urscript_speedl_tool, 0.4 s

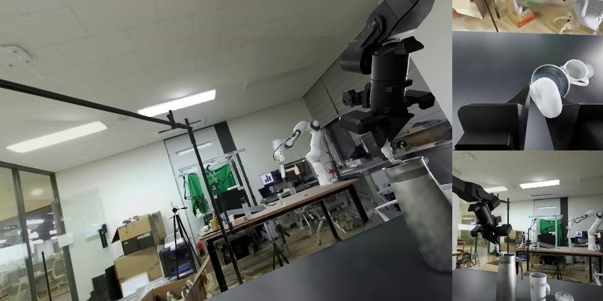R 375 1 482, -2 78 62, 100 -3 8, 11. Camera 292, 7 -20 98, 94 34 0

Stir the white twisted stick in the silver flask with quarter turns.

speedl(in_tool([-0.012, -0.002, -0.019, 0.39, -0.01, -0.64]), a=5)
rq_move(255)
